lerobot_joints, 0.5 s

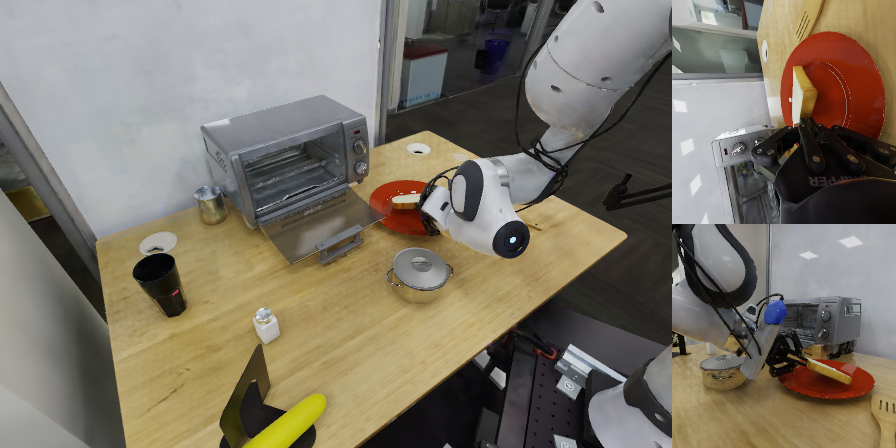R joints -4 19 -21 -141 -157 139 87, 499 -303 60, 63 -63 -45, -32 32 -89, 9. Camera 324 431 615, 39 -65 -65, -86 -51 0
{"j1.pos": -3.5, "j2.pos": 18.7, "j3.pos": -21.5, "j4.pos": -140.7, "j5.pos": -156.7, "j6.pos": 138.5, "j7.pos": 86.8, "grip.pos": 11}

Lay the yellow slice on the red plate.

{"j1.pos": -4.3, "j2.pos": 19.1, "j3.pos": -21.0, "j4.pos": -139.5, "j5.pos": -156.9, "j6.pos": 140.4, "j7.pos": 86.7, "grip.pos": 0}
